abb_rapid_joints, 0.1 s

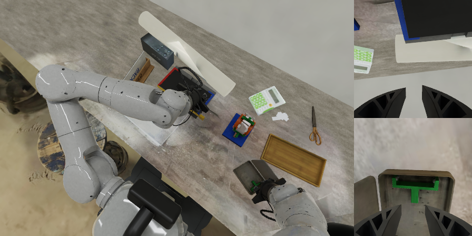R joints 64 -79 -114 -124 -90 11 -21, 335 -305 70, 19 11 -98, -92 38 -14, 25. L joints -36 -41 20 -125 30 -16 -66, 476 101 250, 73 -9 -67, 16 99 5, 26. Camera 119 -26 954, 28 20 -94, 57 -82 0
T_ROB_R: MoveAbsJ [64.5,-79.0,-113.7,-124.1,-89.8,11.1,-20.9], vmax, fine, tool0;
T_ROB_R: g_MoveTo 25.5;
T_ROB_L: MoveAbsJ [-36.0,-41.0,19.9,-125.3,30.3,-15.5,-65.6], vmax, fine, tool0;
T_ROB_L: g_MoveTo 26.5;

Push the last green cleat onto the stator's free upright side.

T_ROB_R: MoveAbsJ [64.6,-79.0,-114.1,-124.2,-89.6,11.1,-21.0], vmax, fine, tool0;
T_ROB_R: g_MoveTo 25.8;
